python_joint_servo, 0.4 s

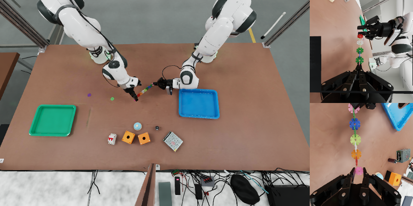R joints 14 19 22 -132 -23 171 -74, 473 -140 102, 28 26 -92, 71 59 38, 31. L joints -22 29 -18 -129 -105 125 83, 340 12 106, -17 -94 -30, -29 -24 92, 2. Camera 848 29 1043, -34 -1 -94, 0 100 -1
right.servo_j([0.243, 0.329, 0.380, -2.299, -0.398, 2.984, -1.284])
right.gripper.move(0.031)
left.servo_j([-0.381, 0.500, -0.313, -2.252, -1.838, 2.175, 1.455])
left.gripper.move(0.002)

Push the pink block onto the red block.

right.servo_j([0.253, 0.269, 0.364, -2.351, -0.451, 2.998, -1.242])
right.gripper.move(0.000)
left.gripper.move(0.000)
